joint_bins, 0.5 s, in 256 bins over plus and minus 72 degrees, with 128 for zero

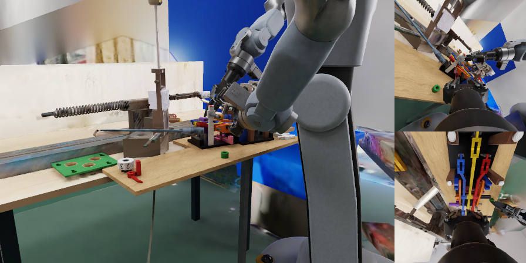R joints 15 44 -87 121 -99 20 -28, 356 7 109, 35 51 -79, -82 57 1, 19. L joints 83 -26 15 -115 -72 -13 12, 241 56 93, 53 -77 -36, -39 -59 70, 28. Camera -71 926 307, 44 -86 -25, -89 -45 0

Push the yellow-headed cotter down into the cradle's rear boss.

133 124 138 138 152 132 105 46 139 150 121 120 108 117 130 70
